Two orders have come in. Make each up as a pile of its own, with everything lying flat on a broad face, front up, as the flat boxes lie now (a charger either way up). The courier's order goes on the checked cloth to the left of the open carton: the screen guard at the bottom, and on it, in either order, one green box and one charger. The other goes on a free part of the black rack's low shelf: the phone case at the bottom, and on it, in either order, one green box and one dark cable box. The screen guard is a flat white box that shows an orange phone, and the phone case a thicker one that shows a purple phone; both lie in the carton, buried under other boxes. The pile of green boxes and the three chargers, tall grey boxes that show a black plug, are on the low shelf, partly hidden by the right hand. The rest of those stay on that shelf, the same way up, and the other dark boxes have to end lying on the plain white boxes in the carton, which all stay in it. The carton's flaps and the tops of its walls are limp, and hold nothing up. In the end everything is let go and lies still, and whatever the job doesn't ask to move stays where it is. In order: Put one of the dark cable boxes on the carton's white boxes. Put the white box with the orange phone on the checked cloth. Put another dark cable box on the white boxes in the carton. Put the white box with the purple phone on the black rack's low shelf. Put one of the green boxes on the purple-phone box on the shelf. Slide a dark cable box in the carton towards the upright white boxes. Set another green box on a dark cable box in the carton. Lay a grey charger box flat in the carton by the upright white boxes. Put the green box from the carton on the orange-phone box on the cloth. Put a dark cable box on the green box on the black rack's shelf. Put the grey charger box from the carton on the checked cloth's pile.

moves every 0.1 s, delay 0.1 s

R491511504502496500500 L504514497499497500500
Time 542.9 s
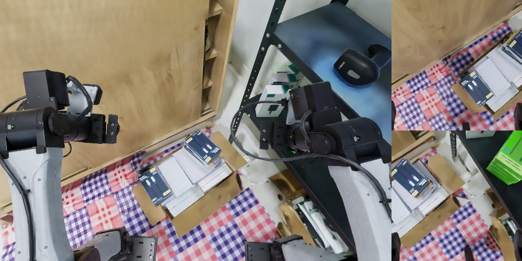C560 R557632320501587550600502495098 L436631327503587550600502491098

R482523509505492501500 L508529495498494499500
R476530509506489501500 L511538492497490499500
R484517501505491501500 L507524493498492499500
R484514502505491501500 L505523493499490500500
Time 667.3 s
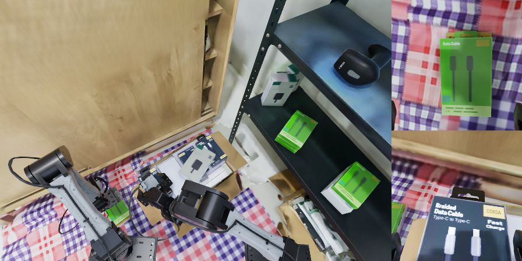C560 R452740320444550566572491569098 L399765303476595518580509559098

R498493502
R499493502
R499494502
R499494502
R499494502
R499494502
R502499502499502499500
R506504502497503498500
R509508501495503497500
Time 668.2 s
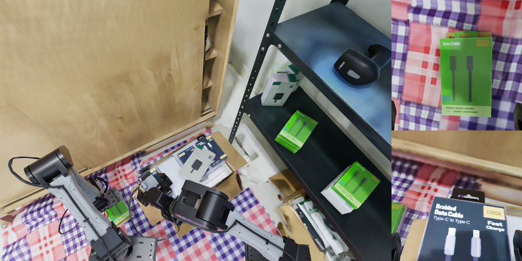C560 R452740320444551566572491569098 L399765303476595518580509559098

R510510500495504496500
R509506503496504498500
R507502506497504499500
R506500506496505501500
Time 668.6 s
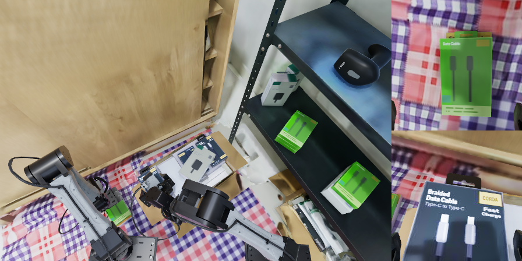C560 R455743320448556565573489568098 L399765303476595518580509559098

R505500504495506503500
R503500501493508506500
R504501500491510508500
R505503499491509506500
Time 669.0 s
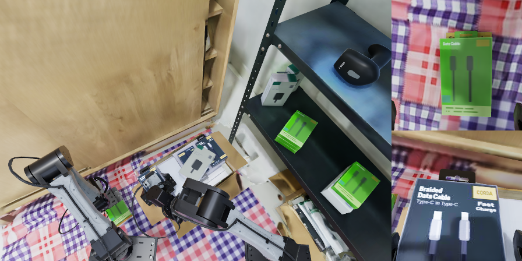C560 R456744321450558565577495564098 L399765303476595518580509559098

R506504499493507504500
R506505499494506502500
R507506498494505501500
R507507498494505500500
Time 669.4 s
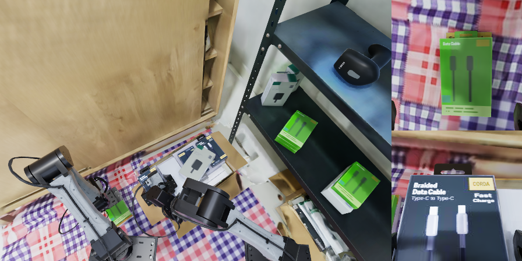C560 R457746320452560564580500561098 L399765303476595518580509559098

R505504499496504500500
R504502499497503501500
R502500500498502501500
R503501500
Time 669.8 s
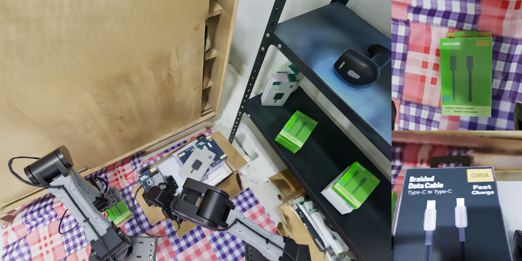C560 R458747320453562563581501559098 L399765303476595518580509559098

R502500500
R502500500
R502501500
R503501500
R503501500
R502500500
R502500500
R502501500
R502501500
R502500500498502500464
R502500500498502500464
R502500500498502501477
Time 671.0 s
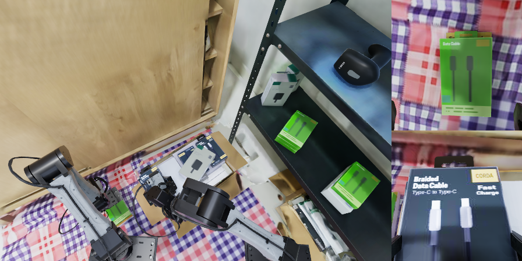C560 R458747320453562563581501559083 L399765303476595518580509559098

R502500500499502501479
R503500500499502500479
R503500500498502500479
R501493500499502502490
R499485501500502503490
R500480501499502503490
R501475500499502502490
R503468500 L501500500500501500500
